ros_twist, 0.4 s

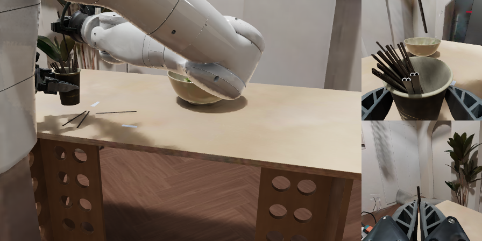R 433 124 275, 52 85 2, 85 -52 -8, 3. L 433 118 103, 66 -71 -26, -74 -68 0, 63. Camera -513 -510 450, 88 29 -38, 31 -95 0

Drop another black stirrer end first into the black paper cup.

right_twist: {linear: {x: -0.011, y: -0.009, z: -0.089}, angular: {x: 0.01, y: 0.01, z: -0.03}}
right_gripper: {position: 0.000}
left_twist: {linear: {x: 0.000, y: 0.000, z: 0.000}, angular: {x: 0.00, y: 0.00, z: 0.00}}
left_gripper: {position: 0.056}
